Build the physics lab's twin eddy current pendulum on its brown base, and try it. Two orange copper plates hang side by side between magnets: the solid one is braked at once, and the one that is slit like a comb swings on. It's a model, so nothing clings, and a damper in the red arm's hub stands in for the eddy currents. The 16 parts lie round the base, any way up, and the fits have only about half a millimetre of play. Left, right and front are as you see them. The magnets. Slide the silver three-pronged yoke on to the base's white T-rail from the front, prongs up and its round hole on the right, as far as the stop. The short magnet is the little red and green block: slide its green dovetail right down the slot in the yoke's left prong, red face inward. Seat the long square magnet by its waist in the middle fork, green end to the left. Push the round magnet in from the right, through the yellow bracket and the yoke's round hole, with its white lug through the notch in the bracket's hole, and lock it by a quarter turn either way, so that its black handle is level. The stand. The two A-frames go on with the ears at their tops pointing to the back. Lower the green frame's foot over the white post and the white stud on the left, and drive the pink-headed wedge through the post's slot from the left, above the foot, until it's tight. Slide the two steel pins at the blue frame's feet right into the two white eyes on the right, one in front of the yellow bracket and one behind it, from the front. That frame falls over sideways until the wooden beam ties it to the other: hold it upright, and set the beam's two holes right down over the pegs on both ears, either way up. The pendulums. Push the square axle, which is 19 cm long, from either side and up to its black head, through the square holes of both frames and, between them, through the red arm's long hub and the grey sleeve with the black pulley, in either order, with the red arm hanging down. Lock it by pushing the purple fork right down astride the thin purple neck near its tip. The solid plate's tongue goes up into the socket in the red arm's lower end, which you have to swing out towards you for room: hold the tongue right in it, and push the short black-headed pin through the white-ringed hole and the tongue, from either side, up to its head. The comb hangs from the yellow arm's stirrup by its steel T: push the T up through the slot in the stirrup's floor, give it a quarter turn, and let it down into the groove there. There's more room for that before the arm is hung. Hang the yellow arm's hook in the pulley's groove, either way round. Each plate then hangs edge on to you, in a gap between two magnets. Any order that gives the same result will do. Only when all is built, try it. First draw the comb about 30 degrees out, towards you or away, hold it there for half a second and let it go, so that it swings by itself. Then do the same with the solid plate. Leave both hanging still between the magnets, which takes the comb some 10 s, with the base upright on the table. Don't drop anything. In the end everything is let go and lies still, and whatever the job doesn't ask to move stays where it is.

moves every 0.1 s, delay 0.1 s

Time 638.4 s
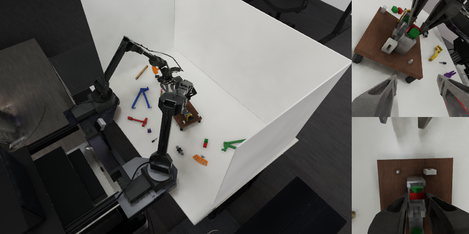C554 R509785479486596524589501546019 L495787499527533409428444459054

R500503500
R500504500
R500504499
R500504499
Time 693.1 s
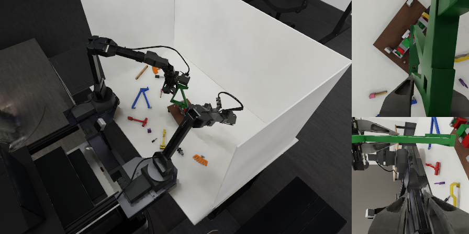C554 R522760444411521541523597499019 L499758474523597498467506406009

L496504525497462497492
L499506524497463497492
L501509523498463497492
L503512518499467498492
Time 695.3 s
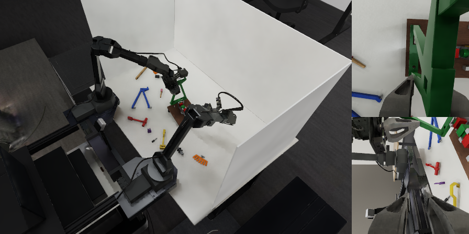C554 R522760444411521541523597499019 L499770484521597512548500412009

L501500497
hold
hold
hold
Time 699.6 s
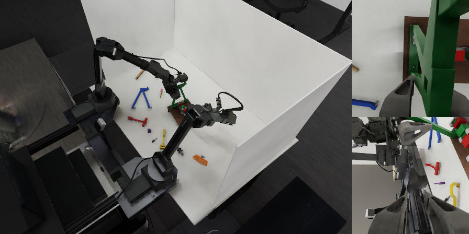C554 R522760444411522541523597499019 L499778483522597512548500412009

L500502500
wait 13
L500502500500500501514
L500502500500500501510
L499501500500500501507
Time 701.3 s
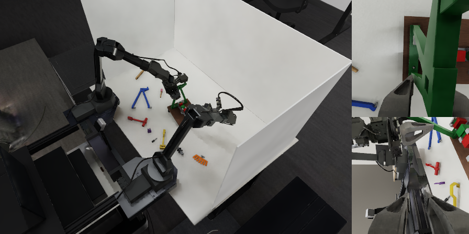C554 R522760444411522541523597499019 L499779483522597512548500412014

L500498500
L500498500
L500498500
L501498500
L501497500
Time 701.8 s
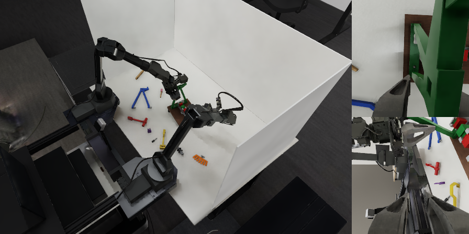C554 R522760444411522541523597499019 L499779483521597512548501412018

L501497500
L502497500
L502497500
L501498500
L501498500
hold
L499492499
L498486499
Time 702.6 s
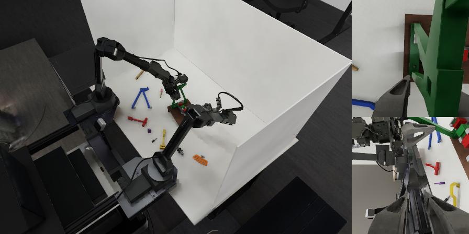C554 R522760444411522541523597499019 L499779483521597512548501412018

L495474496
L493466495
R500503506502498494535 L486475502498498501511
R501506512504497489535 L480489509496495502511
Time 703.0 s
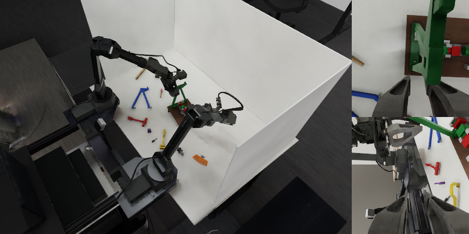C554 R522760444411522541524597499025 L497770483521597512549500413020

R502509522509494481523 L471503525494487505507
R501511530512490474506 L465511538492481507500
R502515536514488470500 L466521548489476510500
R503516539515487468500 L469528551487473511500
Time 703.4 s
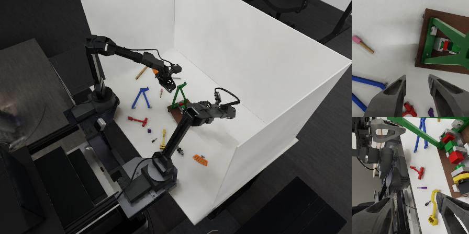C554 R523764452415538538545589512054 L489769491516598508562496422029

R505518541515488467500 L474538550484471513500
R506519542515488467500 L478546547482470514500
R506519543514488468500 L484548545481471513500
R507518544514489469500 L489547545481471512500
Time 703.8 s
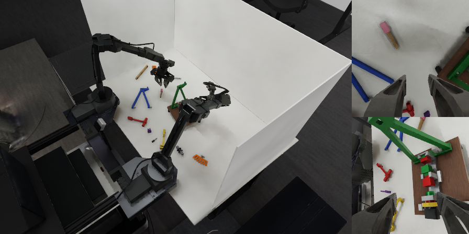C554 R525771465430562535571561535054 L480781508503600492586494449029

R505515538511491475500 L490545544481473511500
R504512532509493480500 L491541543481474510500
R503507519505496489500 L492533534483479508500
R501502510503499495500 L494526527485484506500
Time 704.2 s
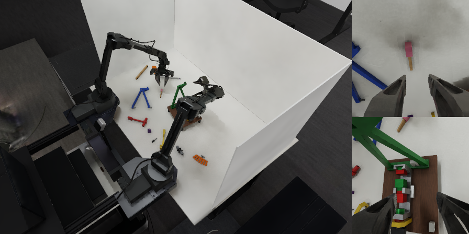C554 R527776476445575537580534550054 L477795524497596471598497479029

R500499505 L497516513491491504500
R500499503 L497509504495496502500
R499498503 L498504499498498501500
R499498503 L499503498
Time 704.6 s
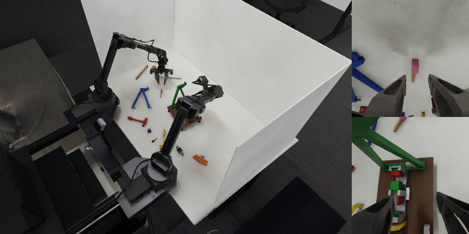C554 R527777478446576538580532550054 L476799529497593462599499490029

R498498502 L499503498
R499498502 L499503497
R499498502 L499503498
R499498501 L499502498
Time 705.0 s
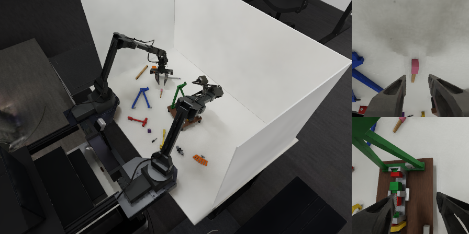C554 R527777478447576538580532550054 L476800529497592462600499490029

hold
hold
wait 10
L499508497
L499513494
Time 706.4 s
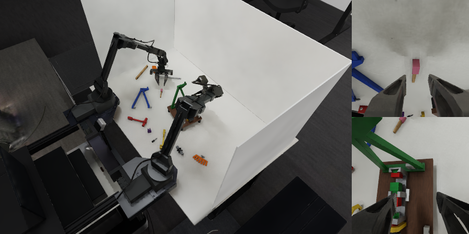C554 R527777478447576538580531550054 L476800528497592461600499491029

L499516493
L500515493
L500512493
L500510495
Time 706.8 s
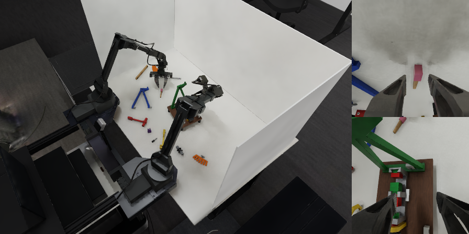C554 R527776478447576538581531550054 L475805527497592461600500492029

L500509495
L500509495
L500509495
L499509495
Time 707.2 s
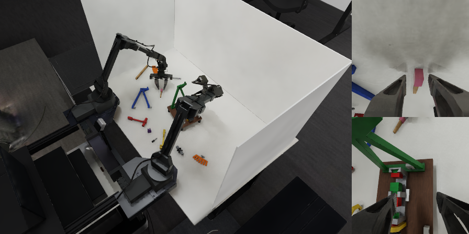C554 R527776478447576538581531550054 L475808525497592461600500492029

L500505497
L500503498
L500501498
hold
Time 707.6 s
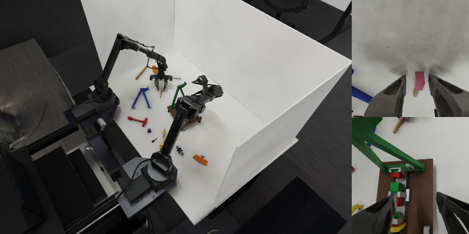C554 R527776478447576538581531550054 L475810525497592461600500492029

hold
hold
hold
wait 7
L500500501500500501471
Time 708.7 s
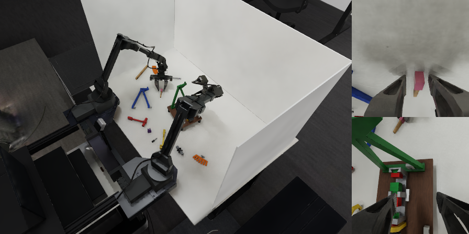C554 R527776478447576538581531550054 L475810524497592461600499491029

L500500500500500500471
L500500501500499500483
L501500501500499500490
L500500501500500500490
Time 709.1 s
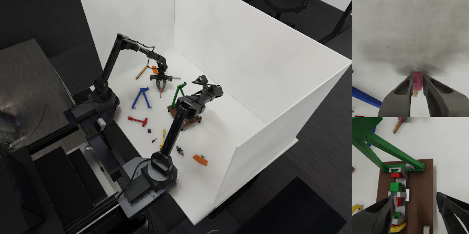C554 R527776478447576538581531550054 L475810524497592461600500491011

L500500500500500500490
L500494501
L500487500
L501475500
L502464501
L502471502
L502483502
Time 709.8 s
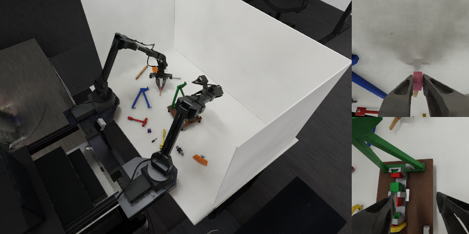C554 R527776478447576538581531550054 L475804524496591460600501491011

L502492502
L502493503
L502493503
L502495502
